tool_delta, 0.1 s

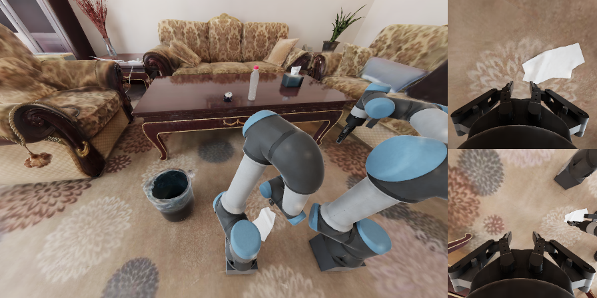R 690 499 642, 1 100 0, -80 1 -60, 51. L 341 869 442, 0 100 1, -83 1 -56, 39. Camera 972, 1 68 74, 100 -1 0

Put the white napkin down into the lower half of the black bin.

R500500500500500500499 L509504529499500500499
